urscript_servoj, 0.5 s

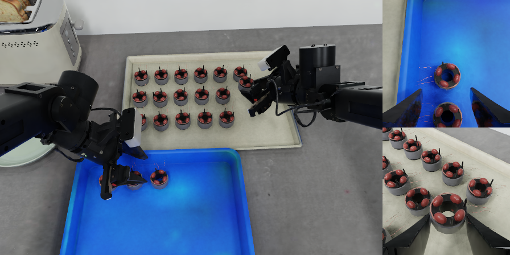R joints 5 131 89 4 -28 -21, 578 -156 47, 63 55 -55, 65 -76 -1, 35. L joints -17 118 86 -46 36 72, 379 87 59, -2 -61 -79, -100 2 1, 48. Camera 74 14 604, 58 -4 -81, -7 -100 0
servoj([0.0900, 2.2890, 1.5598, 0.0766, -0.4948, -0.3649]) # right
rq_move(154) # right
servoj([-0.2998, 2.0533, 1.4975, -0.7978, 0.6264, 1.2480]) # left
rq_move(116) # left

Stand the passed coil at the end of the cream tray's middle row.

servoj([0.0913, 2.3588, 1.5274, 0.1756, -0.4934, -0.3641]) # right
rq_move(111) # right
servoj([-0.3499, 2.1248, 1.4532, -0.6591, 0.6142, 1.1856]) # left
rq_move(198) # left
